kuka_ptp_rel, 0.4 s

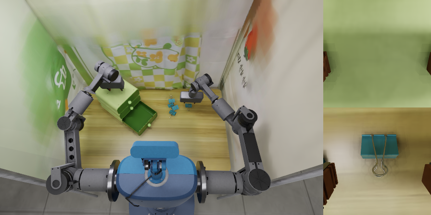R joints 5 92 -31 82 78 35, 548 -189 84, 24 -1 -97, -3 -100 1, 60. L joints -25 82 -43 -94 96 -35, 547 280 235, 21 0 -98, 1 -100 1, 68. Camera -116 -37 1232, 47 3 -88, 2 -100 -2

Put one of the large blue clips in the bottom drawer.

R: PTP_REL {A1 -2.81, A2 1.18, A3 2.63, A4 -1.27, A5 -2.58, A6 -1.02}
R: GRIP(59.5)
